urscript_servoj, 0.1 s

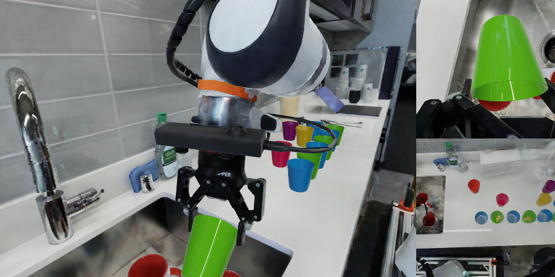R joints 30 -9 6 -161 37 152 74, 299 244 112, -9 27 -96, 95 31 0, 78. Camera 103 470 375, 63 -71 -31, -75 -66 -4
servoj([0.5197, -0.1591, 0.1014, -2.8041, 0.6532, 2.6476, 1.2839])
rq_move(28)

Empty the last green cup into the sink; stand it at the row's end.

servoj([0.5334, -0.1515, 0.0396, -2.8026, 0.8338, 2.6033, 1.0801])
rq_move(147)
